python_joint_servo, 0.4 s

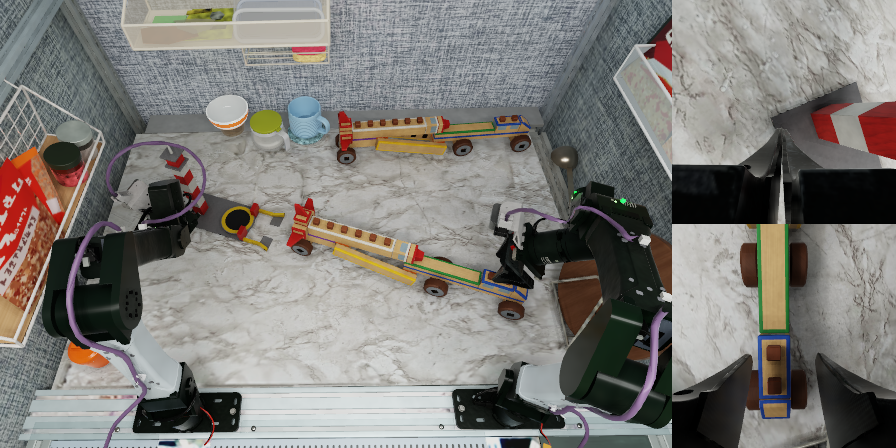R joints -22 80 61 -72 -44 -93, 245 -304 130, 26 65 -72, 94 -34 3, 53. L joints 6 101 47 14 -20 -44, 426 389 33, 67 42 -61, 71 -61 37, 0. Camera -117 3 859, 54 1 -84, -1 -100 -2
right.servo_j([-0.383, 1.399, 1.063, -1.250, -0.771, -1.621])
right.gripper.move(0.053)
left.servo_j([0.100, 1.767, 0.817, 0.242, -0.352, -0.762])
left.gripper.move(0.000)

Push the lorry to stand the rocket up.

right.servo_j([-0.384, 1.398, 1.060, -1.289, -0.785, -1.626])
right.gripper.move(0.054)
left.servo_j([0.092, 1.776, 0.841, 0.275, -0.348, -0.766])
